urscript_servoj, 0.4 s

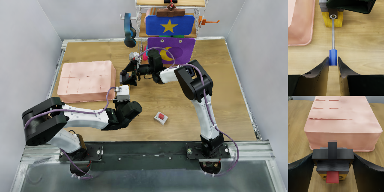R joints 32 130 77 41 -61 -11, 384 100 101, -5 99 -10, 100 5 1, 72. L joints -65 86 32 4 -57 -45, 244 95 66, 91 5 -42, 5 -100 0, 16. Camera -167 -19 861, 49 2 -87, -1 -100 -2
servoj([0.5507, 2.2769, 1.3503, 0.7153, -1.0645, -0.1979]) # right
rq_move(31) # right
servoj([-1.1405, 1.4933, 0.5512, 0.0708, -0.9989, -0.7777]) # left
rq_move(206) # left

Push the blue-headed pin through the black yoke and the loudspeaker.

servoj([0.5481, 2.2796, 1.3518, 0.7071, -1.0703, -0.2040]) # right
rq_move(160) # right
servoj([-1.1258, 1.4981, 0.5659, 0.0805, -0.9921, -0.7596]) # left
rq_move(255) # left
